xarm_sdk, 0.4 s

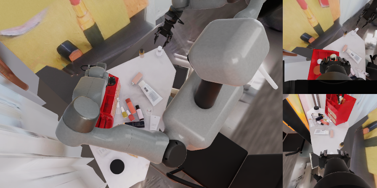R 367 -320 147, 0 52 -86, 100 0 0, 58. L 446 59 241, 17 -29 -94, -87 -50 -1, 39. Camera 59 294 1422, 16 -22 -96, -81 -59 0
right.set_servo_cartesian([366.9, -319.8, 146.8, 179.7, -31.2, 90.0])
right.set_gripper_position(553)
left.set_servo_cartesian([445.7, 59.2, 241.2, -179.6, -19.7, -60.4])
left.set_gripper_position(370)

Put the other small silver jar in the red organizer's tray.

right.set_servo_cartesian([363.3, -337.6, 139.3, 179.9, -30.5, 89.9])
right.set_gripper_position(565)
left.set_servo_cartesian([451.0, 55.6, 231.4, -179.5, -19.8, -60.4])
left.set_gripper_position(0)
